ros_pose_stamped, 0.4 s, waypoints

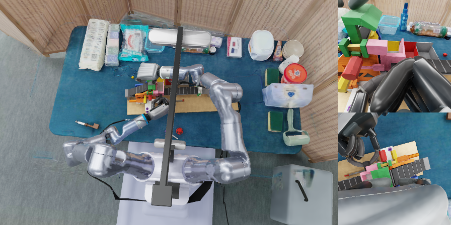R 402 144 203, -27 8 -96, 13 99 4, 13, tips -10 102 112, -23 122 132, -28 81 85, -45 82 78, -63 85 73. L 363 72 116, 89 9 -46, 13 -99 6, 13, tips -6 95 114, 14 113 144, 16 84 79, 34 89 74, 51 87 66. Camera -70 -10 1304, 29 3 -96, 9 -100 0
right_pose: {position: {x: 0.4017, y: 0.1439, z: 0.2025}, orientation: {x: -0.062, y: -0.988, z: -0.031, w: 0.138}}
right_gripper: {position: 0.0125}
right_thumb: {thumb_x: -0.0096, thumb_y: 0.1023, thumb_z: 0.1120}
right_index: {index_x: -0.0232, index_y: 0.1224, index_z: 0.1325}
right_middle: {middle_x: -0.0281, middle_y: 0.0815, middle_z: 0.0851}
right_ring: {ring_x: -0.0451, ring_y: 0.0825, ring_z: 0.0777}
right_little: {little_x: -0.0631, little_y: 0.0853, little_z: 0.0726}
left_pose: {position: {x: 0.3627, y: 0.0719, z: 0.1161}, orientation: {x: -0.851, y: -0.069, z: -0.521, w: 0.008}}
left_gripper: {position: 0.0131}
left_thumb: {thumb_x: -0.0059, thumb_y: 0.0947, thumb_z: 0.1142}
left_index: {index_x: 0.0144, index_y: 0.1135, index_z: 0.1438}
left_middle: {middle_x: 0.0163, middle_y: 0.0839, middle_z: 0.0792}
left_ring: {ring_x: 0.0341, ring_y: 0.0895, ring_z: 0.0737}
left_little: {little_x: 0.0514, little_y: 0.0875, little_z: 0.0663}

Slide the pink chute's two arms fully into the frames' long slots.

right_pose: {position: {x: 0.4027, y: 0.1426, z: 0.2019}, orientation: {x: -0.064, y: -0.988, z: -0.029, w: 0.138}}
right_gripper: {position: 0.0109}
right_thumb: {thumb_x: -0.0099, thumb_y: 0.1019, thumb_z: 0.1128}
right_index: {index_x: -0.0232, index_y: 0.1230, index_z: 0.1326}
left_pose: {position: {x: 0.3617, y: 0.0816, z: 0.1160}, orientation: {x: -0.851, y: -0.068, z: -0.520, w: 0.007}}
left_gripper: {position: 0.0000}
left_thumb: {thumb_x: -0.0058, thumb_y: 0.0945, thumb_z: 0.1146}
left_middle: {middle_x: 0.0162, middle_y: 0.0840, middle_z: 0.0792}
